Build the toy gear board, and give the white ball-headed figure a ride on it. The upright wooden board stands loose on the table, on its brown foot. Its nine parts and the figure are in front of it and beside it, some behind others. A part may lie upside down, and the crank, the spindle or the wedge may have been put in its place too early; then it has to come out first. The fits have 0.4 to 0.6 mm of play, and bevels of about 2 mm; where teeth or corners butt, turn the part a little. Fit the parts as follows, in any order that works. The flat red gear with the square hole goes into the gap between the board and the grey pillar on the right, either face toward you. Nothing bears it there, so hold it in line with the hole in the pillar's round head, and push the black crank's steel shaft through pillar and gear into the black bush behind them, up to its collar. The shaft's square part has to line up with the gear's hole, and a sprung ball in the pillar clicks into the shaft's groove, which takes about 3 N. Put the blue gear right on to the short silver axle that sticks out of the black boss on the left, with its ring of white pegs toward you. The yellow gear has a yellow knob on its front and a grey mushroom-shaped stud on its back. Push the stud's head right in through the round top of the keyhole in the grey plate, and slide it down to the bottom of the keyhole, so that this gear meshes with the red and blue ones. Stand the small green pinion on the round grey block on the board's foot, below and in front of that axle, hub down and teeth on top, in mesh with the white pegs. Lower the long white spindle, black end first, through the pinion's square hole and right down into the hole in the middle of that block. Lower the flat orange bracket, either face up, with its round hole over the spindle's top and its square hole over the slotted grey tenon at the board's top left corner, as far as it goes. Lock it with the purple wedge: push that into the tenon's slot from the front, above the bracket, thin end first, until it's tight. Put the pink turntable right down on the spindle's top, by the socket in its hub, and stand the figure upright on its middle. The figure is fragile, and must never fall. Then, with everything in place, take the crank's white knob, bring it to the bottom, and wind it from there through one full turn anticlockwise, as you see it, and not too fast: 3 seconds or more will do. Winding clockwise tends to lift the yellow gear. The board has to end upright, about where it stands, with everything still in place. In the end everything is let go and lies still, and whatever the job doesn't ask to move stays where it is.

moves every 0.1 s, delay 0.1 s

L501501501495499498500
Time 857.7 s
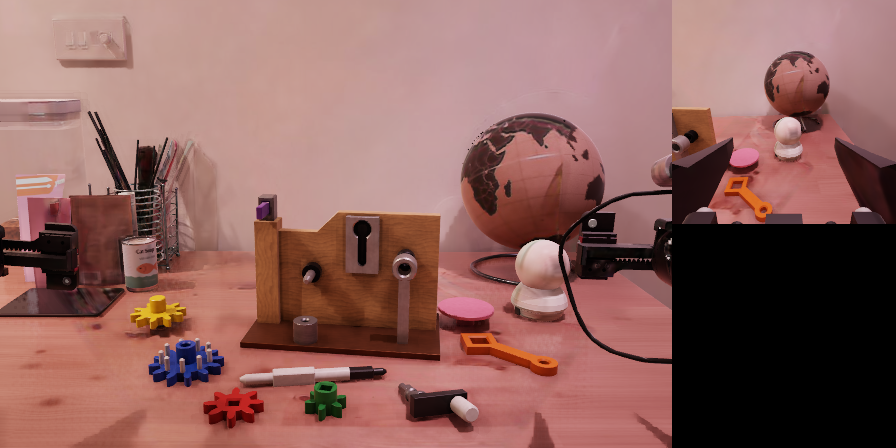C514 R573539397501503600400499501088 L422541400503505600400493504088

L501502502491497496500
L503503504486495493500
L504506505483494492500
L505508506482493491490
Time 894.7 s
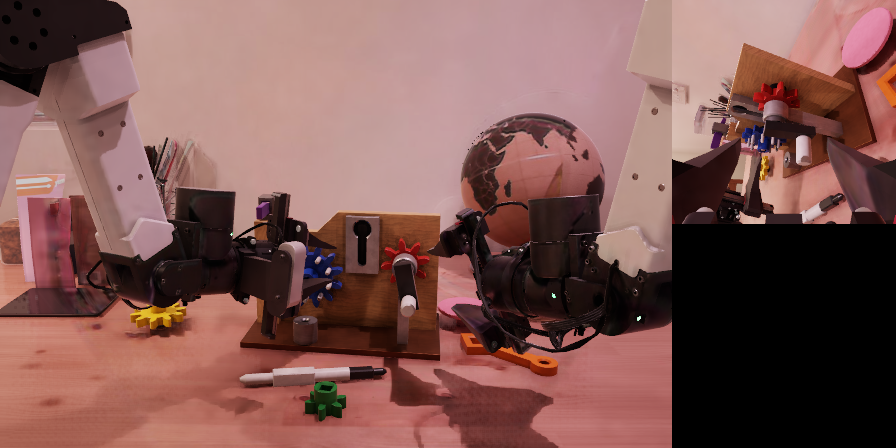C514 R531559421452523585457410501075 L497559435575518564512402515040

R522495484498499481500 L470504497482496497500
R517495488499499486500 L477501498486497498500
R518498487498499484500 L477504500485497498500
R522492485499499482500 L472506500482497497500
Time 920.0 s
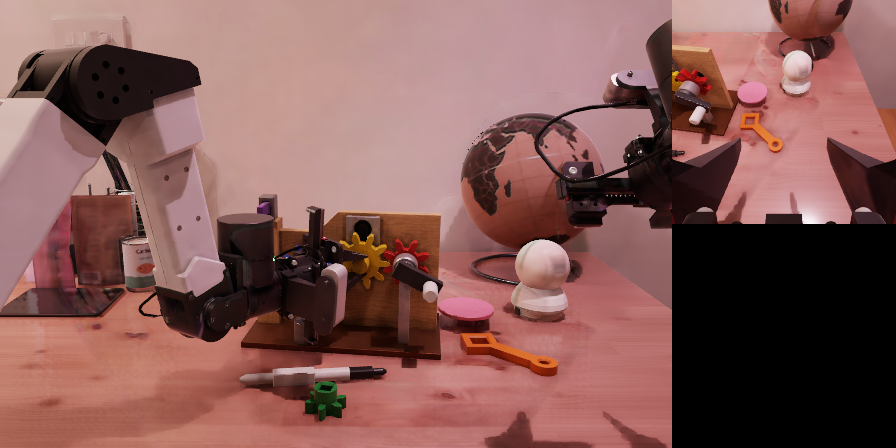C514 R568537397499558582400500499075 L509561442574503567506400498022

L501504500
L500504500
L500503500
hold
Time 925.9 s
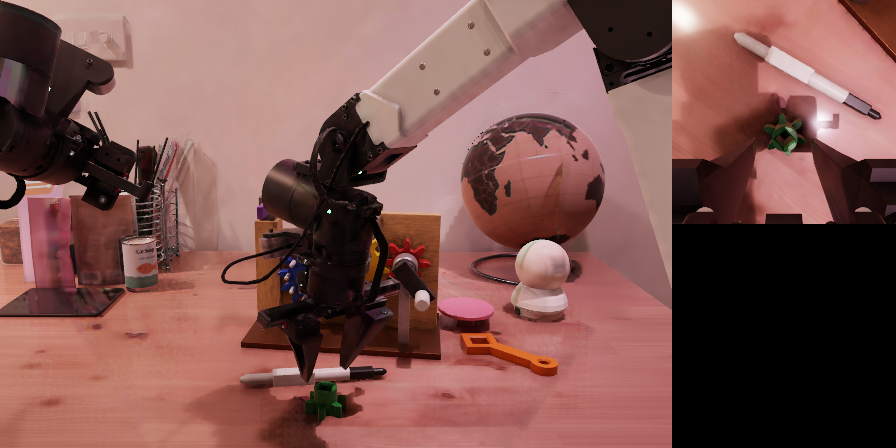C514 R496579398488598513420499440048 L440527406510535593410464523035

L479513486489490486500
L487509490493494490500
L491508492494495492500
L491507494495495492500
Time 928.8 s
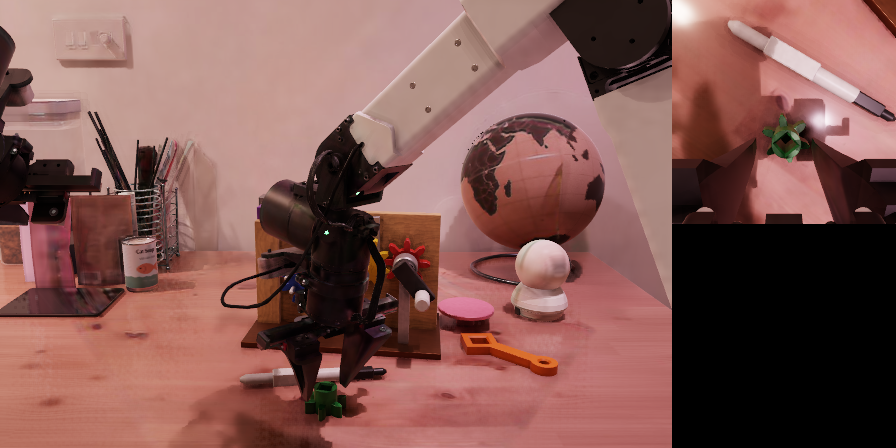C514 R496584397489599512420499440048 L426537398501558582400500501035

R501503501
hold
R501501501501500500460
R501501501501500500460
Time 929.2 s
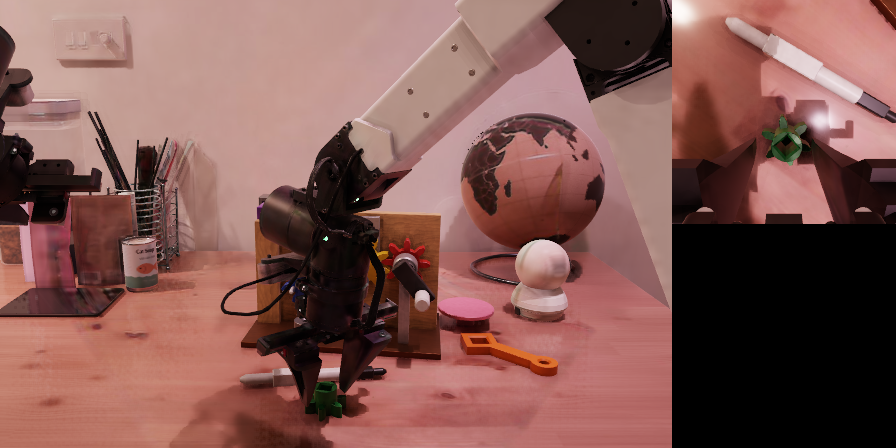C514 R496585397489599512420499440041 L426537398501558582400500501035

R501500501501500500466
R501500501500500500476
R501500501500500499476
R500500500500500499476
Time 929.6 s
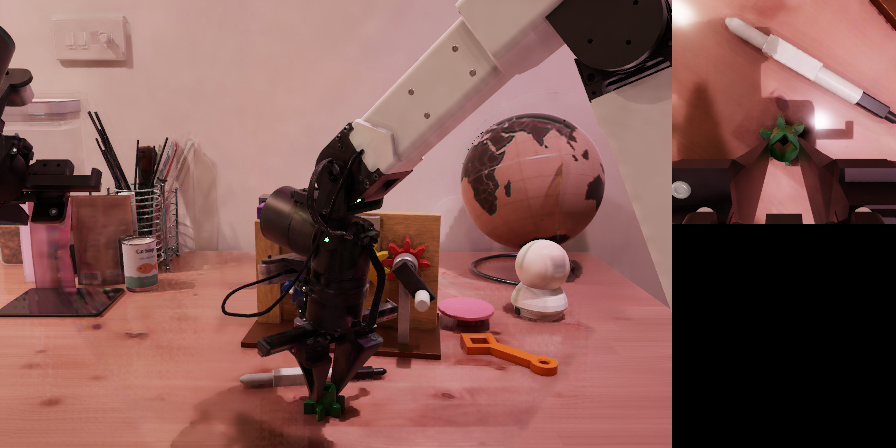C514 R496585397489599513420499440025 L426537398501558582400500501035

hold
hold
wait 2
R500490500501500503490 L502500500503503503500
R500480501501499506490 L504500500506507505500
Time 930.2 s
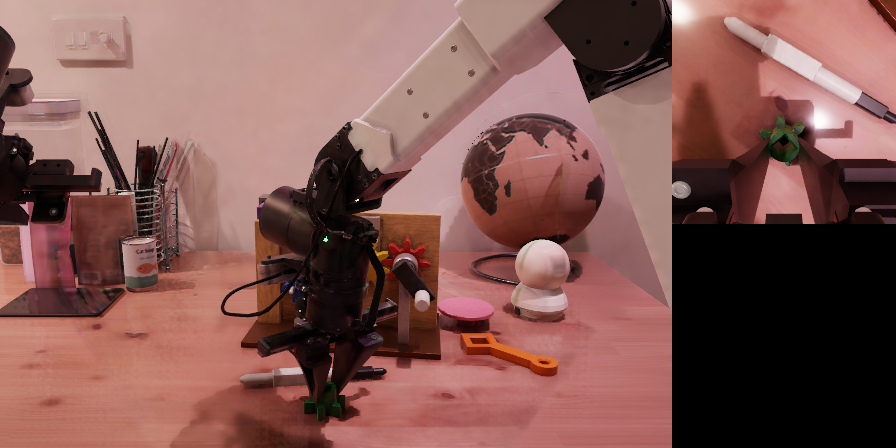C514 R496585397490599513420500440025 L426537398501557582400499502035

R500474503503498513490 L509501502509511508500
R501475503504496517490 L515501503511514510500
R500475506506495520490 L520501504512515511508
R497474507507494522490 L521500505513514511508
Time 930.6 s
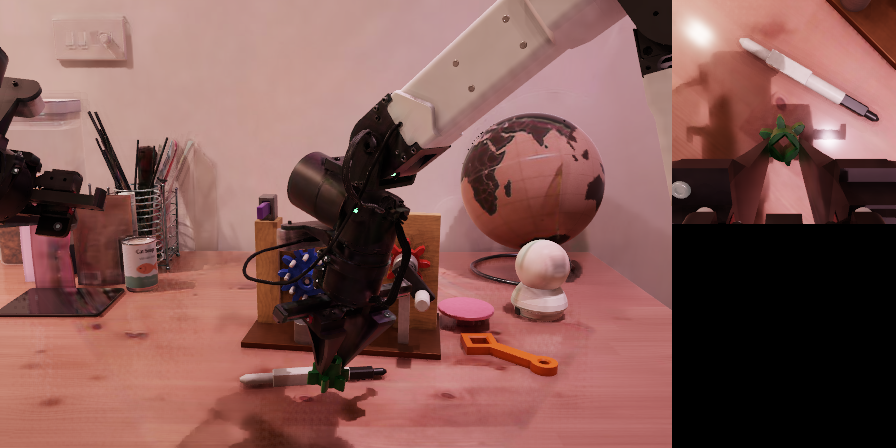C514 R498576398475595518422491438025 L431537399509548587402490516036

R497474508507494522490 L521500505513513511509
R498474509507494522490 L522499505514513511505
R498474509507494523490 L523500505514513511506
R498474509507494523490 L524499505514513511500
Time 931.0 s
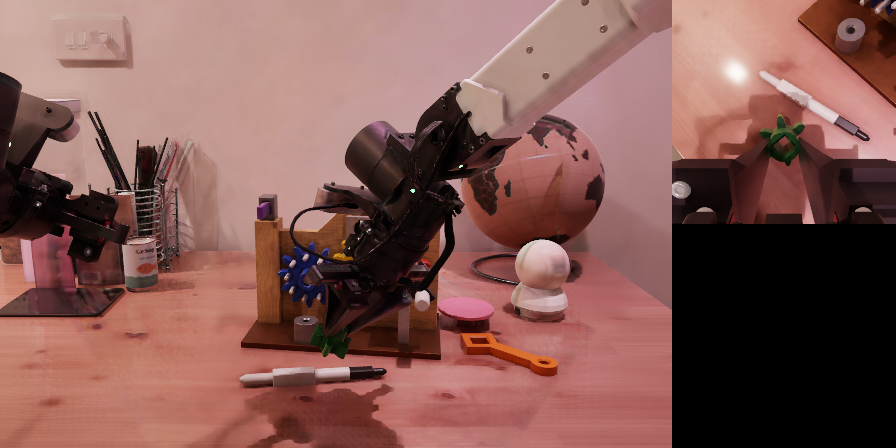C514 R499568401451584523430478433025 L440538400521536591409474532047

R498474508507493523490 L525499505514513511506
R498473508508493523490 L526500506513513511500
R498473508508493523490 L527500506513514511505
R498472508508493523490 L528500505514514511500
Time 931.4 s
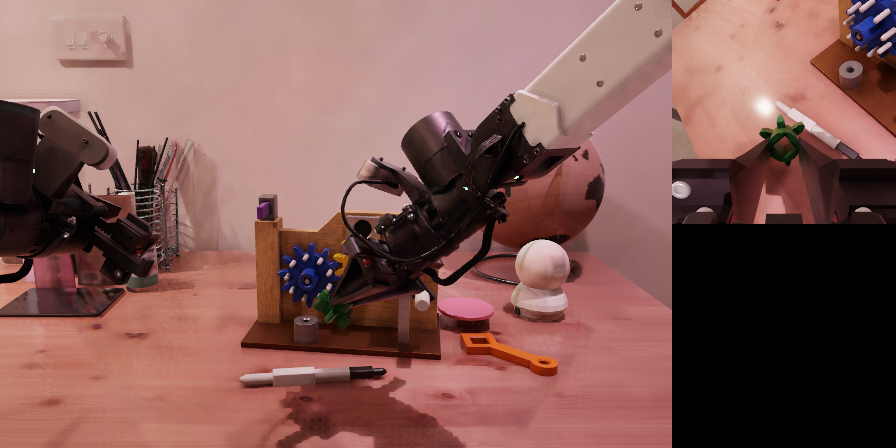C514 R500560404430566526441466427025 L450538401533524591420456541054

R499472507508493523490 L530499504514515511505
R500472506509493523490 L530499504514515510500
R500473506508493523490 L530499504514515510506
R500473506508494523490 L530499504514515510500
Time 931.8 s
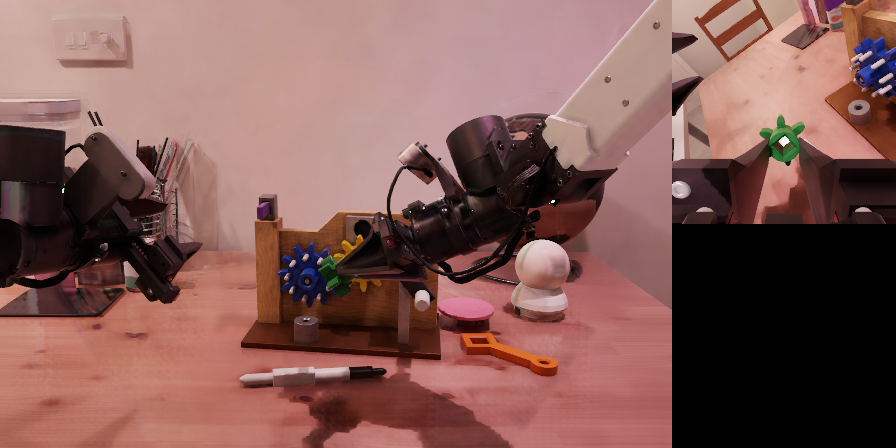C514 R501552407414543526455459420025 L461539403547516587436439547060

R501474505508494523490 L530499504514515510506
R501475504509494523490 L530499503514515510500
R501477503509493524490 L530499503514515510500
R501479501509493523490 L530498504515515509500
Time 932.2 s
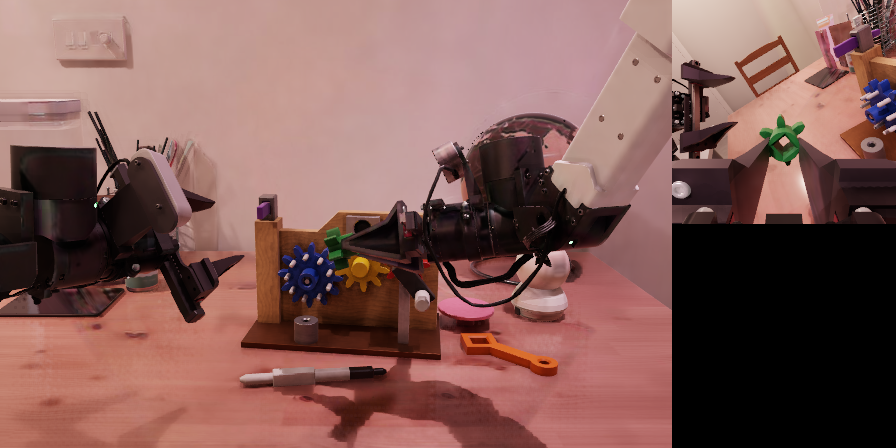C514 R501546410404516524471456415025 L472541404561511578454425547066

R501483499507495515490 L530498504515515509500
R501487497505497507490 L528498503514515510500
R501493497503499503490 L517498502509510506500
R501497497 L515501502508509506500
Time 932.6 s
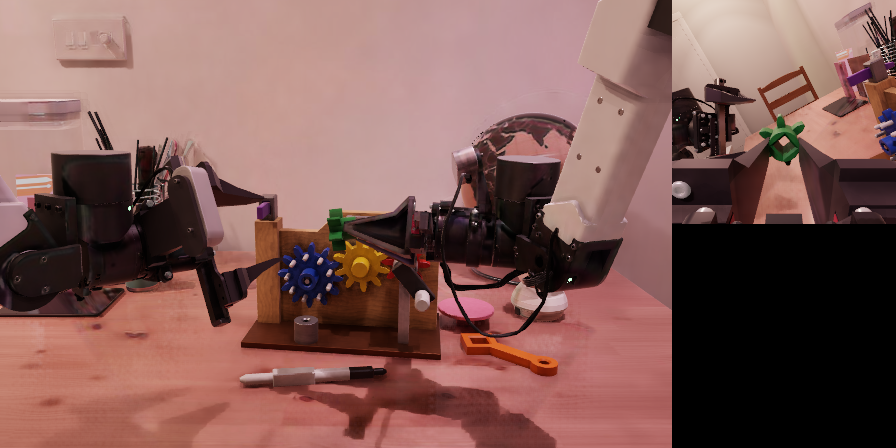C514 R502542410402499521482458411025 L483540406574506567471413540066

R501498498 L515503503507508506500
R501498498 L516503503507508506500
R501499498 L510503501505506504500
L508503501504505504500
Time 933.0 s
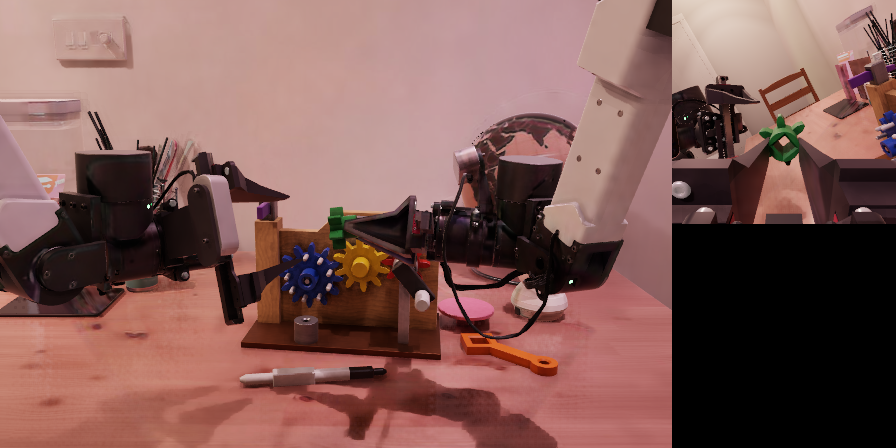C514 R502541410402498520482458411025 L489541407580506560480408535066

L507502502504505504500
L507503502503505504500
L507506502503505504500
L507507502502505505500
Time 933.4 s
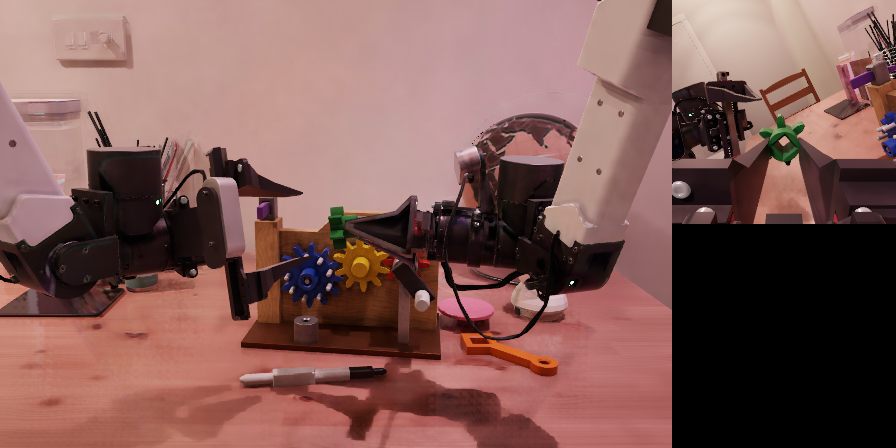C514 R502541410402498520483459411025 L492540408583505555486406530066

L507505502503504504500
L505505501501503503500
L502505500
L500504499
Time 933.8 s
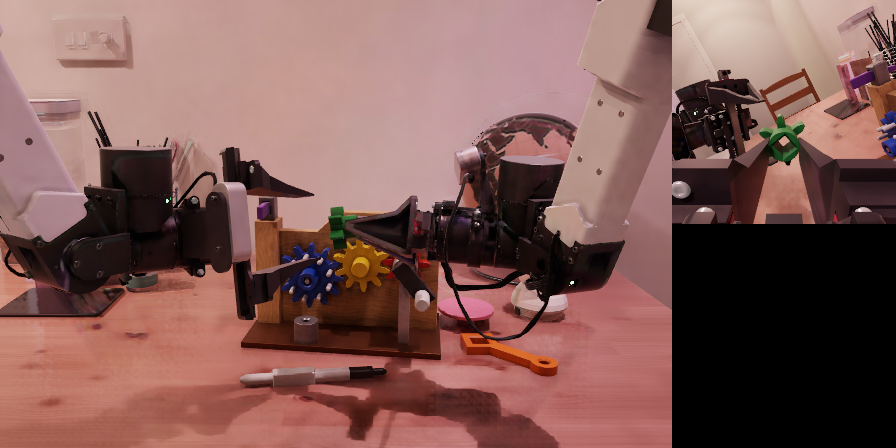C514 R502541410402498520483459411025 L494540408586506551491404527066

L499505499
L499505500
L499505500
L500505499
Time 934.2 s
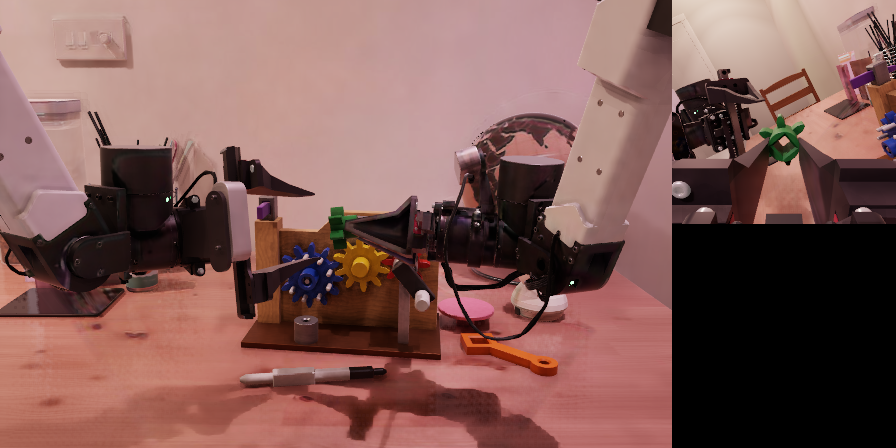C514 R502541410402498520483459411025 L494540408586506551491404527066

L500503499
L500502499
hold
hold
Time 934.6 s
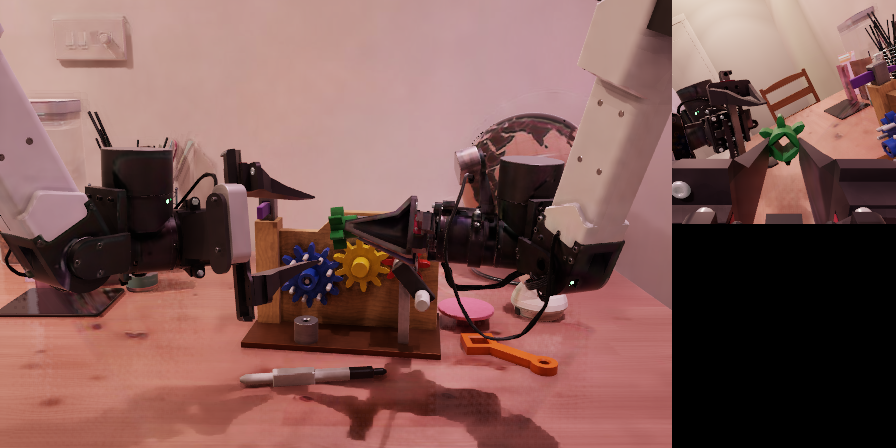C514 R502541410402498520483459411025 L494541408586507551492404528066

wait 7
L506500504499500500500
L511500507498500500500
L511499509
L509499508
L507499507
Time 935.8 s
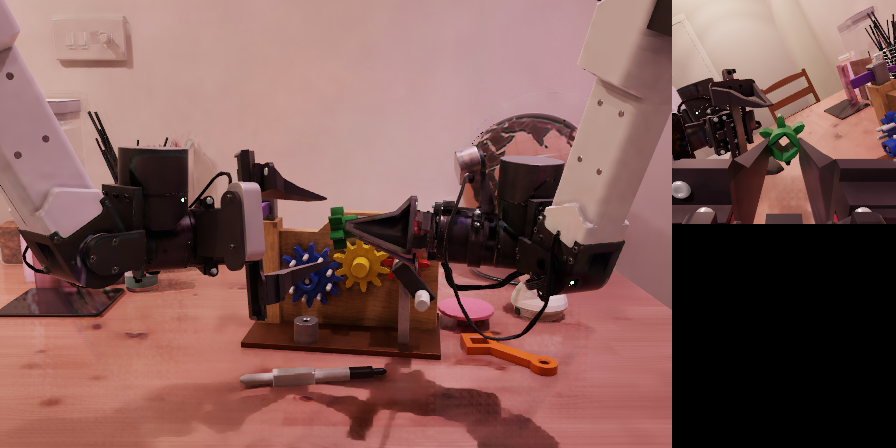C514 R502541410402498520483459411025 L498542410586509550492405530066

L507499506
L505499505
L505499504
L506498505
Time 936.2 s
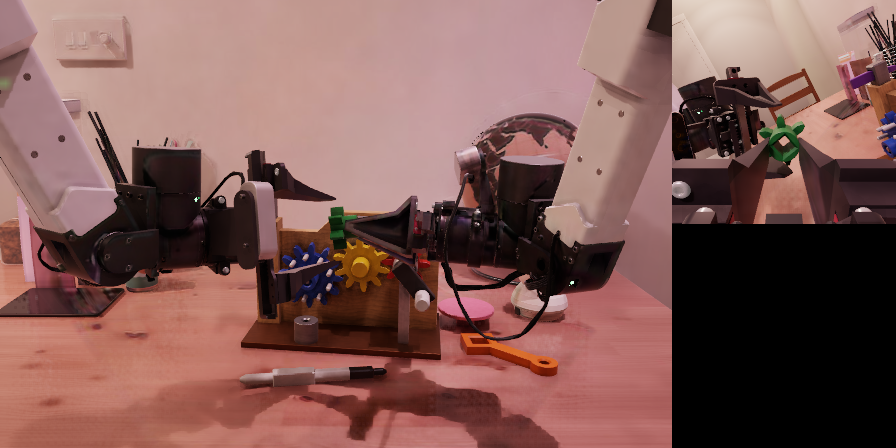C514 R502541410402498520483459411025 L500542411586509550492405530066

L507498505
L504498504
L501499503
L500499502499499500460
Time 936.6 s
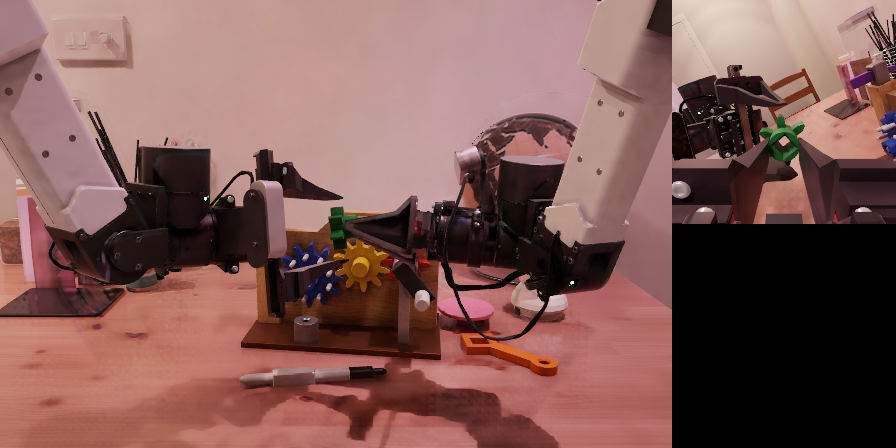C514 R502541410402498520483459411025 L502542412586509550492405530066

L500499502500499500460
L500498502500499500460
L501499502500500500460
L501499502500500500460
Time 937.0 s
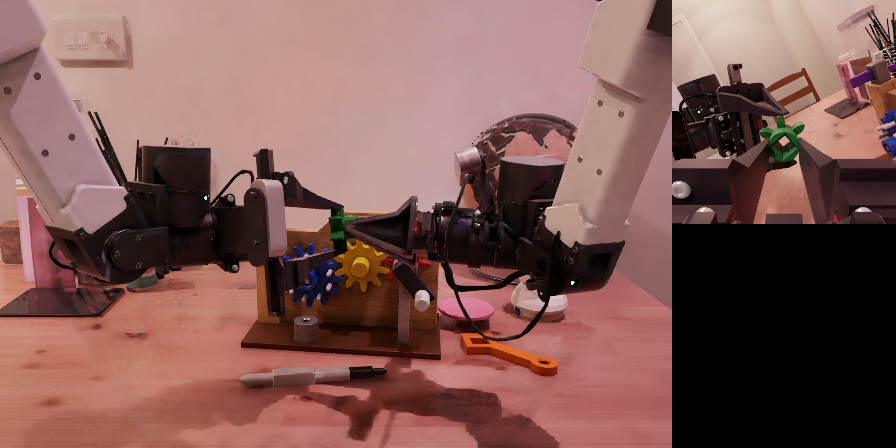C514 R502542410402498520483458411025 L502542412586509551492405531046

L500500501500500500460
hold
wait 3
R500499500500500500514
R500500501500500500514
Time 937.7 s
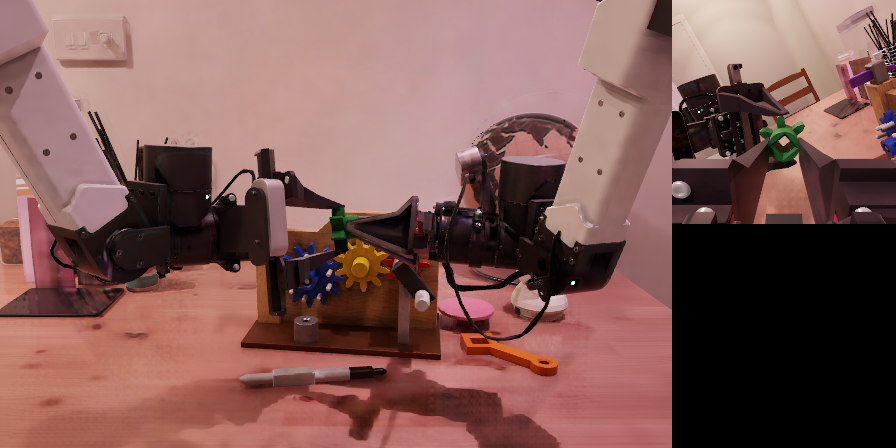C514 R502541410402498520482458411025 L502542412586509550492405531046

R500500501500500500512
hold
hold
hold
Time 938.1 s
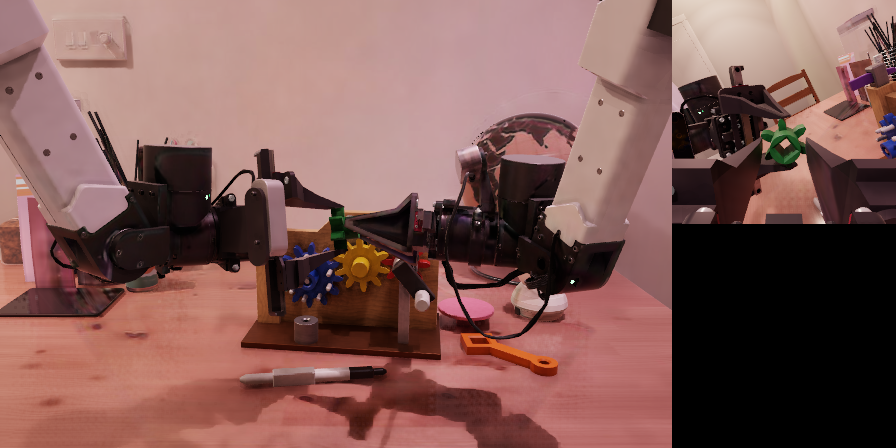C514 R502541410402497520482459410038 L502542413586509551492405531046

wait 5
R513500497
R526501495
R532500494500502498500
R530499493500504496500
R530500493498509493500 L493499496500500502490
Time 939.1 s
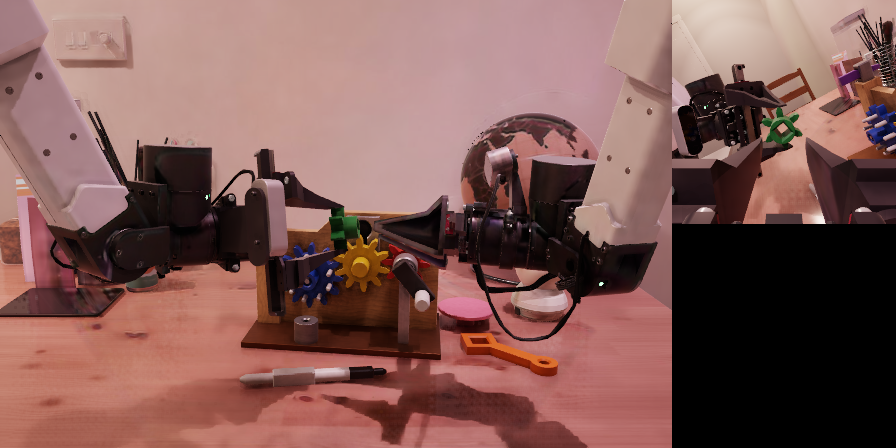C514 R511541408403499523479458411038 L502542413586509551492405531046

R531502494497514490500 L487499492501500504490
R531502495496517488500 L485505492501500511490
R532504496496518488500 L487511494501500517490
R533505496495517488500 L489516498501500521490
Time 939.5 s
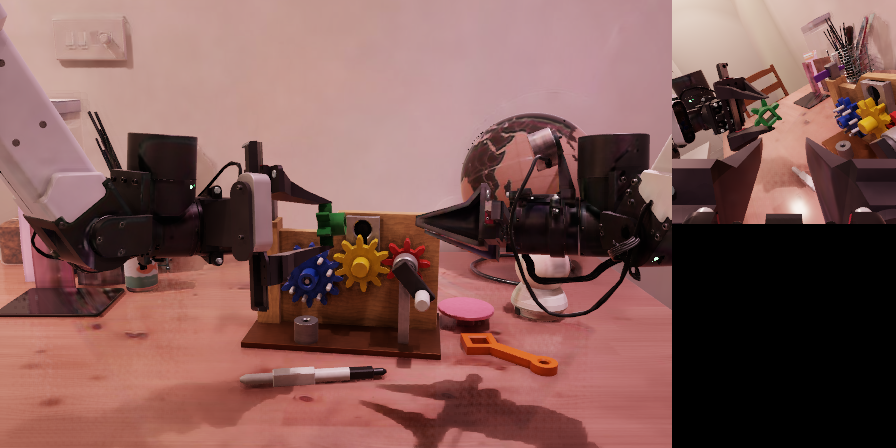C514 R523540405409511539460460418038 L498541411585514551499404529046

R532503495495517488500 L490518502502500523490
R532502495495517488500 L490519504502500524490
R533501495495518488500 L491519505502500524490
R533501495496518487500 L492520506502499523490
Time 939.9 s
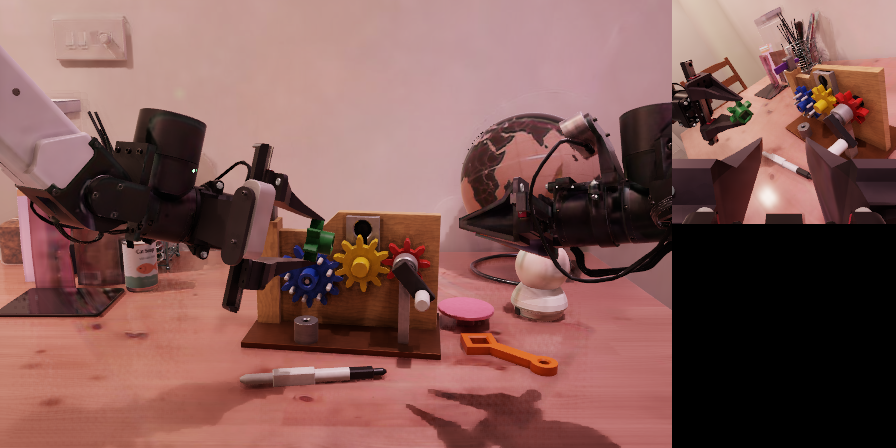C514 R535540403422526558437463431038 L494546411578535552524406526046

R532500495496517487500 L493520505502500523490
R532499495496517488500 L493520506502500523490
R532498494497517488500 L493520507502500523490
R531498494497518488500 L494520507502500523490
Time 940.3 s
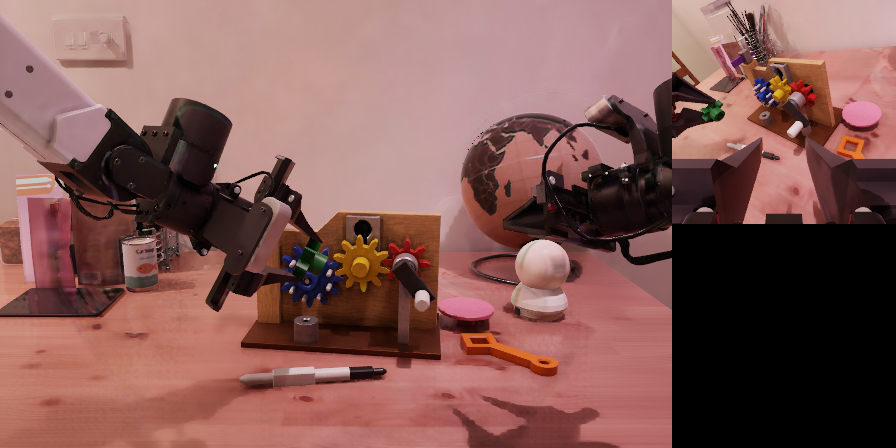C514 R546539401442539571419471449038 L492552414566553554549416523046

R531497494497518488500 L494519508502500523490
R530496495497518488500 L495519508502500523490
R530496495497518488500 L494520509502500523490
R528496495497518488500 L494519509502501523490
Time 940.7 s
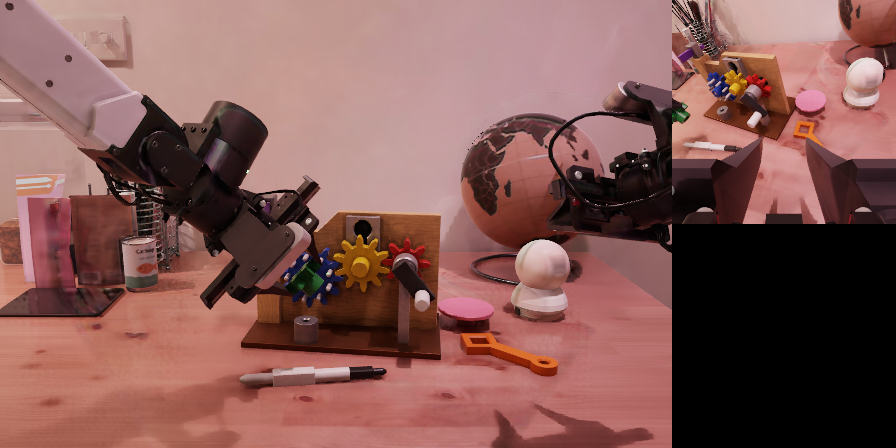C514 R557539399466550580406483471038 L491559417548567556570432521046

R526495495497518489500 L494518510502501523490
R522495496498518489500 L495518510502501523490
R520495497498519489500 L495519511502500524490
R513496498499513493500 L495518511502500524490
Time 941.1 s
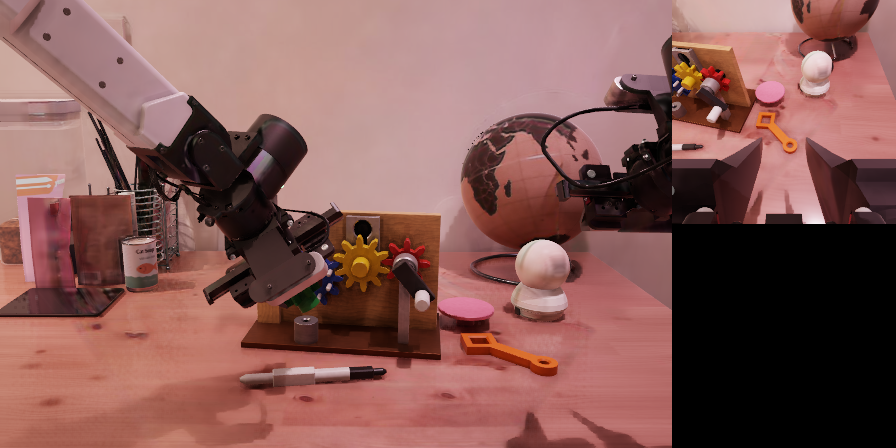C514 R565538397490557581401497490038 L490565422529576559586453518046

R508496500501507498500 L494517512502500523490
R503497500 L495515511502500522490
R501497501 L495513510501500519490
R501496501 L496510508501501516490
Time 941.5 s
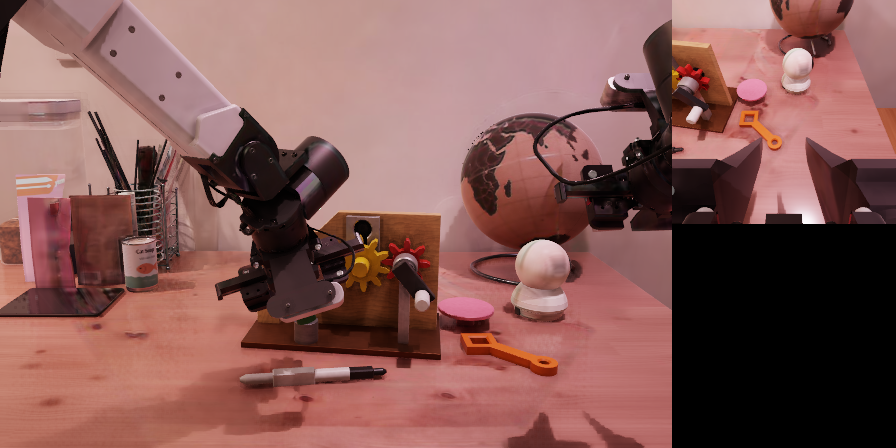C514 R568538396499559581400501498038 L490571426508578562596476517046

R500496501 L496508507500501513490
R500497501 L497506506500501512490
R500497501 L497506506500501511490
L497506505500500511490
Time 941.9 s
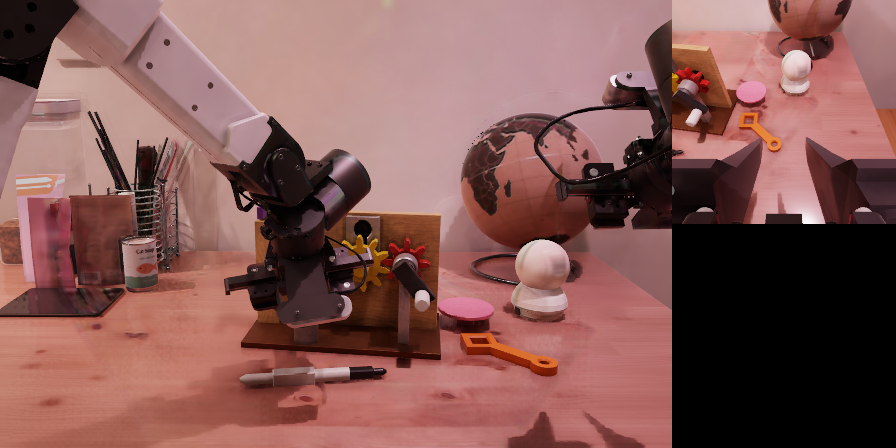C514 R568538397499558582400501499038 L489573430498577563598489517046

L497506505500500510490
L497504503499501508490
L497503501499501506490
L497503499499501504490
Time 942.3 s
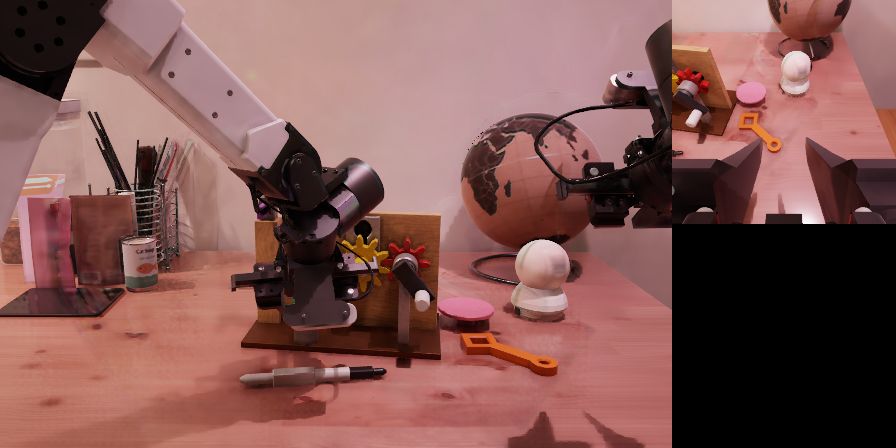C514 R568537397499558582400501499038 L489574432491576564599497517046

L497503499499501503490
L498503498
L498503498
L498503499
